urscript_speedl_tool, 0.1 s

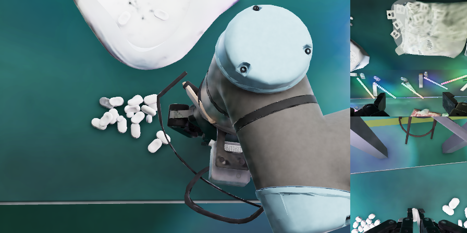R 117 757 184, 0 100 0, -100 0 10, 11. L -320 372 276, 0 88 47, -100 0 -1, 87. Camera 790, 8 96 27, 100 -9 0

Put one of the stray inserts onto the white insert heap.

speedl(in_tool([0.007, 0.050, -0.001, 0.00, 0.00, -0.36]), a=5) # right
rq_move(255) # right
speedl(in_tool([0.000, 0.000, 0.000, 0.00, 0.00, 0.00]), a=5) # left
rq_move(1) # left
